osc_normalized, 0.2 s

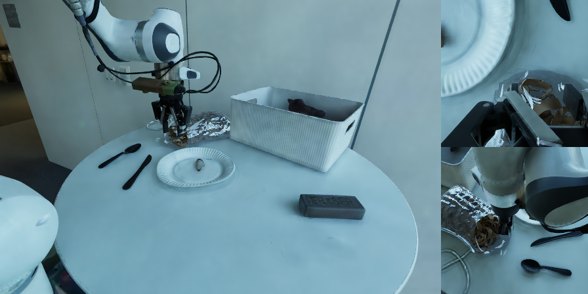R 528 65 63, -3 0 -100, 3 100 0, 53. Camera -59 -349 354, 83 34 -44, 39 -92 3

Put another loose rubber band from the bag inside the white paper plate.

[-0.001, 0.003, -0.037, 0.000, 0.000, 0.000, -0.21]
